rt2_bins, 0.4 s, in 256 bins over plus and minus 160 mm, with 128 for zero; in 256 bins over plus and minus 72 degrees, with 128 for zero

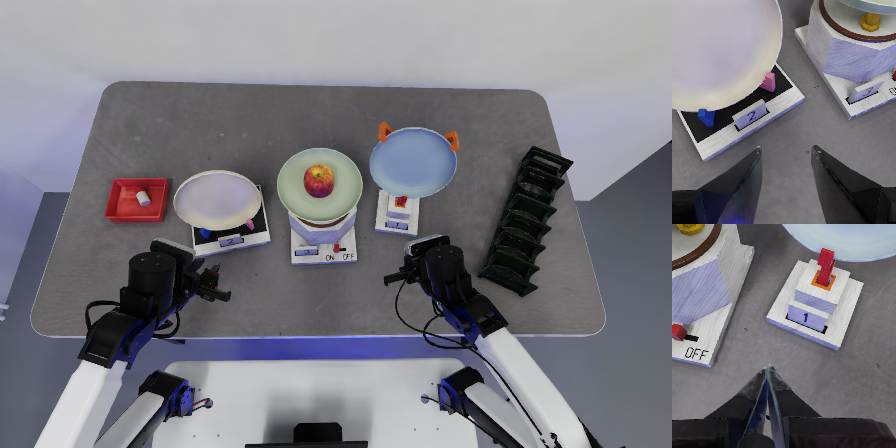R 284 -193 156, 70 22 -68, 28 -96 -3, 0. L 241 213 209, 66 -25 -71, -35 -94 1, 30. Camera -1 -6 942, 41 -4 -91, -2 -100 3

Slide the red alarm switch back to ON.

0 114 71 167 128 128 108 255 128 128 128 128 128 128 163
